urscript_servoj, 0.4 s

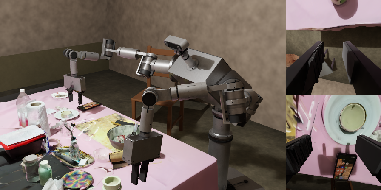R joints 88 7 -26 -68 86 103 -17, 698 -606 109, 2 1 -100, 44 -90 0, 72. L joints 104 -39 -139 -69 -102 74 40, 825 428 181, 17 4 -98, -96 -22 -17, 30. Base. Camera 1319 1308 866, -47 -81 -34, -86 50 0
servoj([1.5371, 0.1245, -0.4511, -1.1950, 1.5076, 1.7903, -0.2911]) # right
rq_move(0) # right
servoj([1.8216, -0.6737, -2.4320, -1.2038, -1.7766, 1.2851, 0.6945]) # left
rq_move(149) # left
set_base([0.000, 0.000, 0.0000])

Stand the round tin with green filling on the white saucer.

halt
